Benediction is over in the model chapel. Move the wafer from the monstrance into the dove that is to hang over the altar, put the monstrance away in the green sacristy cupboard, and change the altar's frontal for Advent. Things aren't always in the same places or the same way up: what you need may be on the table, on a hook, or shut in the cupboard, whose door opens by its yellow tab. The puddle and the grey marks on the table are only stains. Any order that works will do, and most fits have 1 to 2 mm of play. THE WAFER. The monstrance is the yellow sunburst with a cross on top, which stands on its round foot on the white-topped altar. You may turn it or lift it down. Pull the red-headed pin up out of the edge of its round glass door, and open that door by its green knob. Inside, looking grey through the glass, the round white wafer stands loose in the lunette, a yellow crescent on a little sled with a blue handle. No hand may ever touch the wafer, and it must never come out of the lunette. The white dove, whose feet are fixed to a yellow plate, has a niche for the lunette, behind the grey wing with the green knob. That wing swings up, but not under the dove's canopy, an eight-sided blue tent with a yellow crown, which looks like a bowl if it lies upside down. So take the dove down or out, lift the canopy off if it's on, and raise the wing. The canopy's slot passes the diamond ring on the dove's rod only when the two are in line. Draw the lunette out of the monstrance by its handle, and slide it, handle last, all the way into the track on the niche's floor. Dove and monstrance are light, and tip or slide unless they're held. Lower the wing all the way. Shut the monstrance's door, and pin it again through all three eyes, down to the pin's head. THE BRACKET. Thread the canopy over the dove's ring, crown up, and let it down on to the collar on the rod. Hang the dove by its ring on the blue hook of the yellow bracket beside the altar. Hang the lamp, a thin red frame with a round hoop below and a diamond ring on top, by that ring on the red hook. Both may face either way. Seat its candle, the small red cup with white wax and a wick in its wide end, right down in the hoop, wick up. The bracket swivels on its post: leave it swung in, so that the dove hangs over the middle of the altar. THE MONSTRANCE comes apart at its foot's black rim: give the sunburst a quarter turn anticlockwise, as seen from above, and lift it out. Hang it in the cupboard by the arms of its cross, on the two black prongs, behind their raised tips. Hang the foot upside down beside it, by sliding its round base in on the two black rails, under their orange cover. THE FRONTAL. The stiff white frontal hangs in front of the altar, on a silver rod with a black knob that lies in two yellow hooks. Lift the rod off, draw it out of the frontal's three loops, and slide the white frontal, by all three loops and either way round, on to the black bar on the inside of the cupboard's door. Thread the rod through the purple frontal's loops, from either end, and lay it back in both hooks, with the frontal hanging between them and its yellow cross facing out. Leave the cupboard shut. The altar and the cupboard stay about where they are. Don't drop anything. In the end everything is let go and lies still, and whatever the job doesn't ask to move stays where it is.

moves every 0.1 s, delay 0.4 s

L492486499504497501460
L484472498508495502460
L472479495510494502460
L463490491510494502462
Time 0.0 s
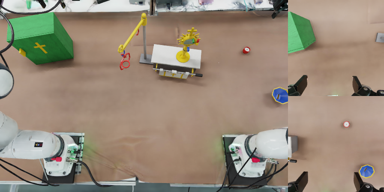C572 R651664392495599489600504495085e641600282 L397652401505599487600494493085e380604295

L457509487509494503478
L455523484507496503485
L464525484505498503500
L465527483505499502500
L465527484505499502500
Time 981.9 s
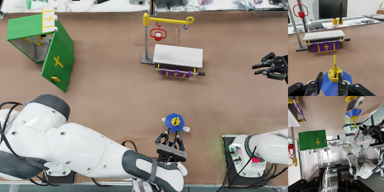C572 R615673334403521489508486401024e657600242 L531718277526540588595505469030e429614260

L509512503506505494500
L510510505504504495500
L510508506503504496500
L510508504502504496500
L509508501502504496500
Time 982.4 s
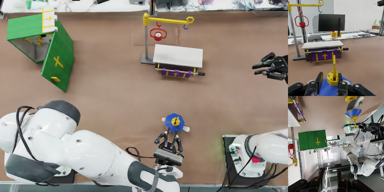C572 R615673334403521489508486401024e657600242 L531720278531525592595503467030e434619258

L508509498501504497500
L508510497501504497500
L507510496501504497500
L507510496501504497500
L507510496501504497500
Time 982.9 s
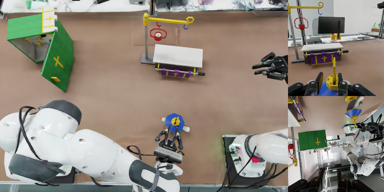C572 R615673334403521489508486401024e657600242 L532720281532522592594502467030e435620258

L507510496501504497500
L507510496501504497500
L506510497501503498500
L504508497
L502504498
L502499499
L503497500
L503497500
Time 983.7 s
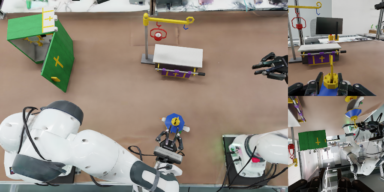C572 R615673334403521489508486401024e657600242 L533722281534521592594501465030e436621258

L502497500
L502497500
L502497500
L502497500
L502497500
L502497500
L502497500
L502497500
L502497500
L501498500
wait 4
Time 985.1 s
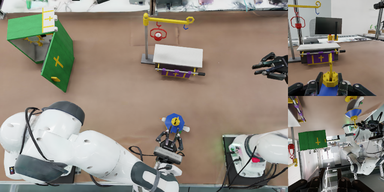C572 R615673334403521489508486401024e657600242 L534723281535520592593500464030e437622258

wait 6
L501501505
L503503510
L505504515
L506504517
L507504518
L507504516
L506505514
L505504509
L505504508
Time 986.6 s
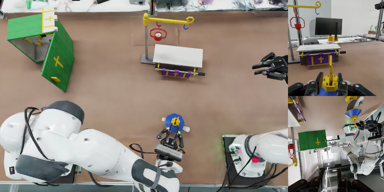C572 R615673334403521489508486401024e657600242 L535723284535519592593500464030e437622258

L506504508
L506505509
L506505510
L506505508
L505505505
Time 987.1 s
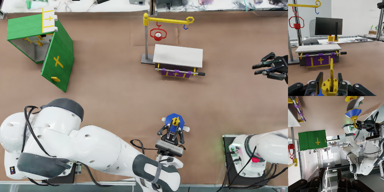C572 R615673334403521489508486401024e657600242 L536723288535519592593500464030e437622260

L505505503
L505505501
L505505501
L504505501
L503505501
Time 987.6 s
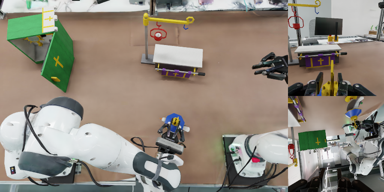C572 R615673334403521489508486401024e657600242 L536723291535519592593500464030e437622261

L502505501
L501504499
L501502499
hold
hold
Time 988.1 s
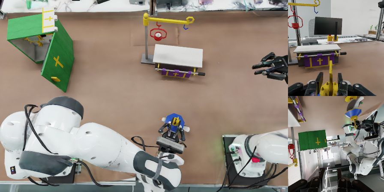C572 R615673334403521489508486401024e657600242 L537724291535520591593500464030e437622261

L499498499
L499498499
L499498499
L499498499
L499498499
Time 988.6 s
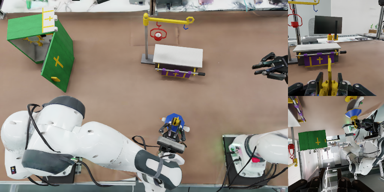C572 R615673334403521489508486401024e657600242 L538725291535521591593500464030e438623262

L499498500
L499498500
L498498501
L498499501
L498499500
L498499500
L499499500
L498499500
L498499500
L498499500
L498499500
L498499500
L498499500
L498499500
L499499500
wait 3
L499500500500500500470
L499500500500500500470
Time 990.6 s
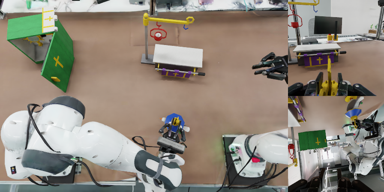C572 R615673334403521489508486401024e657600242 L538725291535520591593501464030e438623262

L499500500500500500471
L499500500500500500487
L499500500500500500494
L499500500500500500494
L499500500500500500494
hold
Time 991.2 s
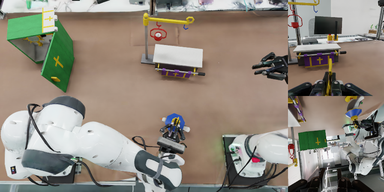C572 R615673334403521489508486401024e657600242 L538725291535520591593501464006e438623262

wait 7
L499493500
L499487500
L499480500
L499474500
L499467501
L498464501
L496470502
L495478501
L495486501
L495491501
L496492501
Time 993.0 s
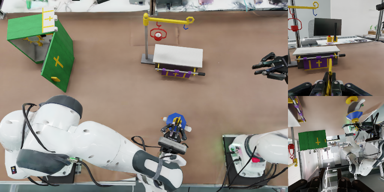C572 R615673334403521489508486401024e657600242 L539719291535520591593501464006e436621262

L496492501
L497491501
L497491501
L497491501
L497491501
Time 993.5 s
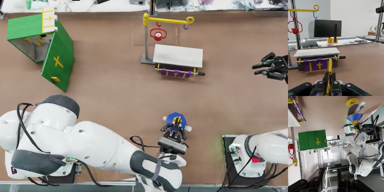C572 R615673334403521489508486401024e657600242 L538717291535519592593501464006e434619262

L498491501
L498492501
L499495501
L499498500
hold
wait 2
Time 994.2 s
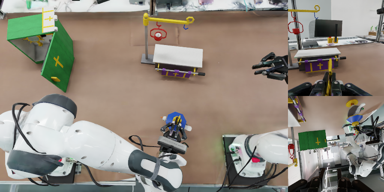C572 R615673334403521489508486401024e657600242 L538715291535520592593500464006e433618261

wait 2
L505495513499498501494
L509489527499496501494
L512486534499494501494
L516483541499493501494
L520483543499493501494
L520486539499494501494
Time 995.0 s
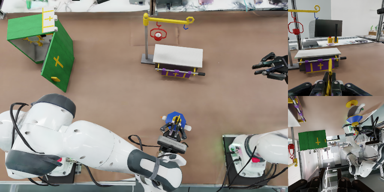C572 R615673334403521489508486401024e657600242 L537714292535520592593501464006e432618262

L521487539499494500494
L522487539499494500494
L521490536499495499494
L523490538499496499494
L524491540498496499494
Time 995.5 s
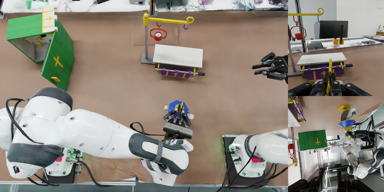C572 R615673334403521489508486401024e657600242 L541708307527522594596503471006e431617266

L524493539499496499494
L525492541499496499494
L526491542500497498494
L526493539500497498494
L527492541501498498494
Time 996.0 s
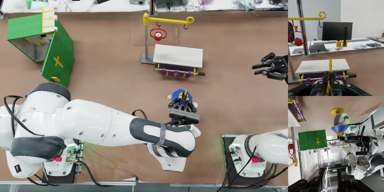C572 R615673334403521489508486401024e657600242 L545700320523523595597502476006e431617270

L528490543501498498494
L527491540
L528491543502498499494
L527491546503498499494
L527492544503499499494
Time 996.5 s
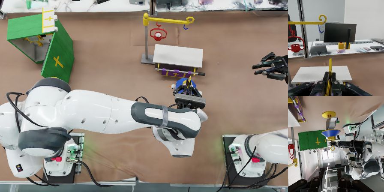C572 R615673334403521489508486401024e657600242 L549694334520524595598500480006e431619274

L526493546503499499494
L525494548
L524495546503499500494
L523496549
L522497551503499501494
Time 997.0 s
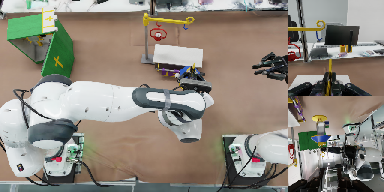C572 R615673334403521489508486401024e657600242 L554689348517524596599499483006e433622279

L522498548503499501494
L520500550503500502494
L520503552503500502494
L518504549503500501494
L517507549504500500494
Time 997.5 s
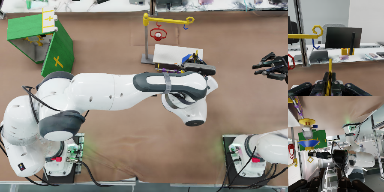C572 R615673334403521489508486401024e657600242 L557685363515524596599500485006e435627284

L516509546504500500494
L515511541505500500494
L514511535505500500494
L513509525505501499494
L512508521504501499494
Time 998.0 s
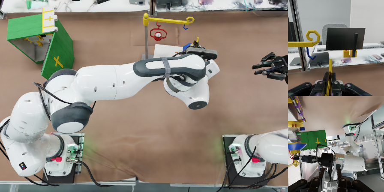C572 R615673334403521489508486401024e657600242 L559683380513525596599501486006e437633289

L510506518504501499494
L508505518504501500494
L507505518505501500494
L507506518505501500494
L507507517505501500494
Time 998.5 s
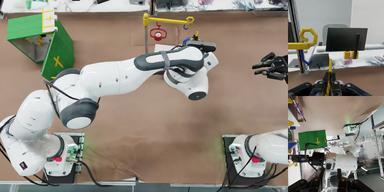C572 R615673334403521489508486401024e657600242 L559686389513524596599501487006e439639293

L507507516504501500494
L508507514504501500494
L509506511504501500494
L509505509504501500494
L510505507504501500494
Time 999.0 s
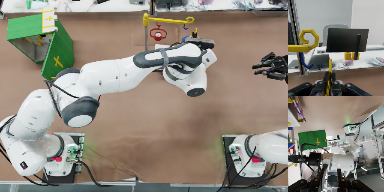C572 R615673334403521489508486401024e657600242 L558686393513524596599501487006e439640294

L510505507504501500494
L510505507504501500494
L510506507504501500494
L510506507504501500494
L510506507504501500494
L510506507504501500494
L510505507504501500494
L509505506504501500494
L507503505503500499494
L506498503
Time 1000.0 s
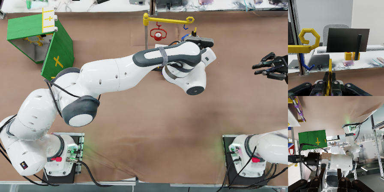C572 R615673334403521489508486401024e657600242 L558686394513524596599500487006e439641295

L505495502
L504493502
L504494502
L503495502
L503495502
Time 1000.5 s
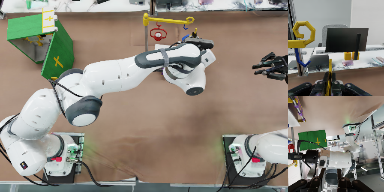C572 R615673334403521489508486401024e657600242 L559689395513522597599502486006e440644296

L503496502
L503496502
L503496502
L503496502
L503496502
L502498501
L501499501
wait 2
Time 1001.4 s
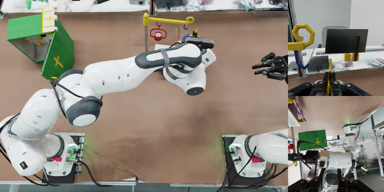C572 R615673334403521489508486401024e657600242 L560688396513521597599502486006e440644295

hold
hold
hold
hold
hold
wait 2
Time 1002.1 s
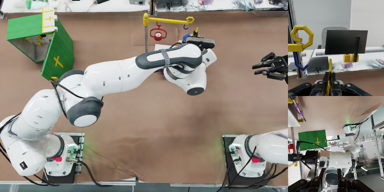C572 R615673334403520489508486401024e657600242 L560687396514520597599501486006e441645295

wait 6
L496500501
L493500502
L490500502
L487500502
L485500501500501501494
L483500500
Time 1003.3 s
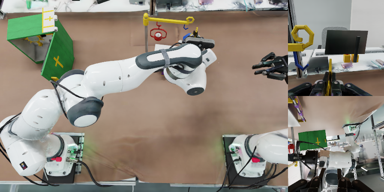C572 R615673334403520489508486401024e657600242 L560687396513520597599500486006e441645295

L484500498
L483499498
L483498497
L484499497
L484499497499503501494
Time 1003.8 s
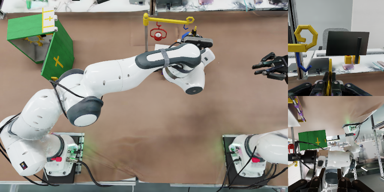C572 R615673334403520489508486401024e657600242 L558687398513519597599500487006e440644296

L483500497499503501494
L484500497498503501494
L486501496498503501494
L488500496498502501494
L490500495498502501494
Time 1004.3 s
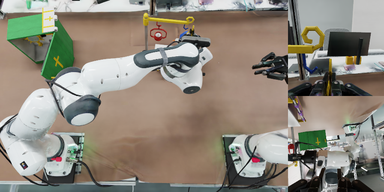C572 R615673334403520489508486401024e657600242 L556687399513518598599500487006e439642296

L491501495
L491501495
L492501495
L492501495
L492501495
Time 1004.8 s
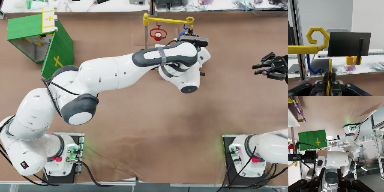C572 R615673334403520489508486401024e657600242 L554687399513518597599500487006e437639296

L492501495
L492501495
L492502496
L492505496
L494508496
L496512495
L497512496
L498511497
L498511497
L498511497
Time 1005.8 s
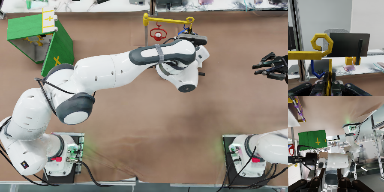C572 R615673334403520489508486401024e657600242 L553684399515518597599500485006e435636296

L498511497
L498511497
L498510497
L498509498
L499506498
L499504499
L500503499
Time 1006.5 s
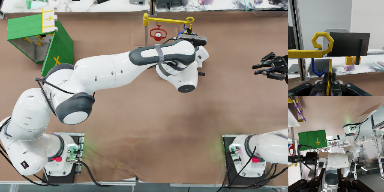C572 R615673334403520489508486401024e657600242 L552685398515519597599500485006e435636296

L500503499
L500503499
L500503499
L500503499
L500503499
L500502499
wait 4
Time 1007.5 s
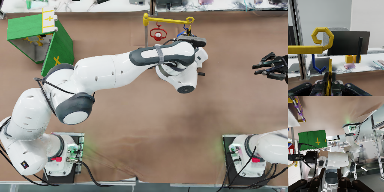C572 R615673334403520489508486401024e657600242 L552687398515519597599501485006e435636296

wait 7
L497501501
L494502501
L492502501
L491502501501500499494
L490501500
L490500500
L491499500
L490500501
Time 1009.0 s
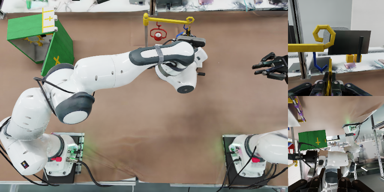C572 R615673334403520489508486401024e657600242 L551687398514520597599501485006e435636296

L490502501
L491505501
L493504500
L496501500
L498499500
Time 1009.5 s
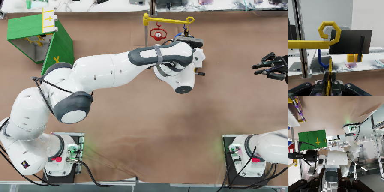C572 R615673334403520489508486401024e657600242 L549689398514520597599500486006e434634296

L499498500
L499498500
L499498500
L499498500
L499498499
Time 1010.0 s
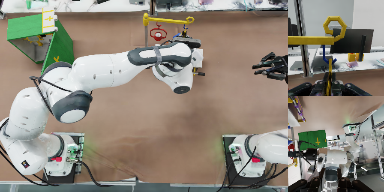C572 R615673334403520489508486401024e657600242 L547691399513520597599500486006e433634297

L499498499
L499498500
L499498500
L500498501
hold
hold
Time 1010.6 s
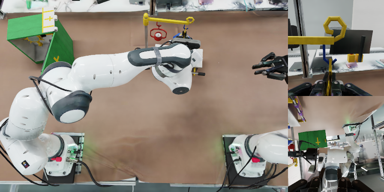C572 R615673334403520489508486401024e657600242 L547690398514519597599500485006e433633296

hold
hold
hold
hold
hold
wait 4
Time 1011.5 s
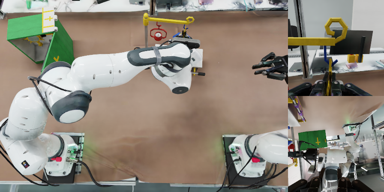C572 R615673334403520489508486401024e657600242 L547690399515519597599500485006e433633296

hold
hold
hold
hold
L500501500
L500503500
L500503500
L500502500
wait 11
L500502500500500500530
L500502500500500500530
L500501500500500500530
L500502500500500501518
L500502500500500501505
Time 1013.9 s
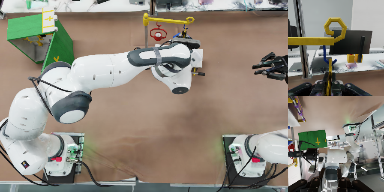C572 R615673334403520489508486401024e657600242 L547690399515519597599500485006e433633296

L500503500
L500504500
L500504500
L500504500
L500504500
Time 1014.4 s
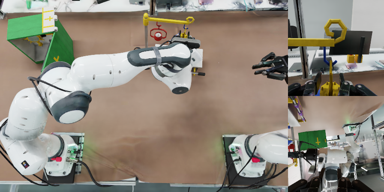C572 R615673334403520489508486401024e657600242 L547690399515519597599500485036e433633296

L500503500
L500503500
L500501497
L500500493
L499499488
L497497483
L494494477
L491492474
L490491473
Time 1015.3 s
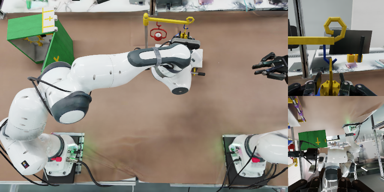C572 R615673334403520489508486401024e657600242 L547690398515519597599500485036e433633296

L490492479
L490494482
L490496485498498499500
L490497486498497498500
L490498486498497498500
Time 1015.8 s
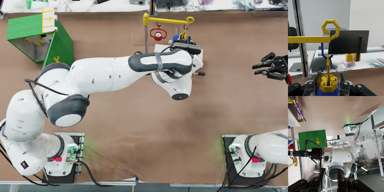C572 R615673334403520489508486401024e657600242 L548689391516518597599502483036e432630293

L491498486498497499500
L491498485498497499500
L491498486498497499500
L491498488498497499500
L491499491498497499500
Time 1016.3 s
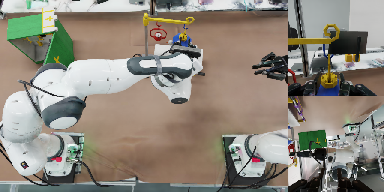C572 R615673334403520489508486401024e657600242 L547688387517517597599502483036e431627291

L492499494498497498500
L492500495498497498500
L493500496497497498500
L493500496498498499500
L493500496498498499500
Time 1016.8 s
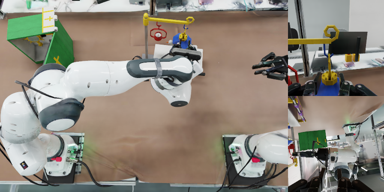C572 R615673334403520489508486401024e657600242 L547687384517517597598502483036e431626290

L493500496498498499500
L493499496498498499500
L493499496498498499500
L494499497498498499500
L494499497498498499500
L494499497498498499500
L494499497498498499500
L494499497498498499500
L494499497498498499500
L495499497
L496500499
L498501500
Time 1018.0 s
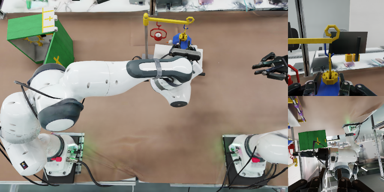C572 R615673334403520489508486401024e657600242 L546688384516517597599502483036e430625290

L499502501
L499502501
L500502501
L500502501
L500502501
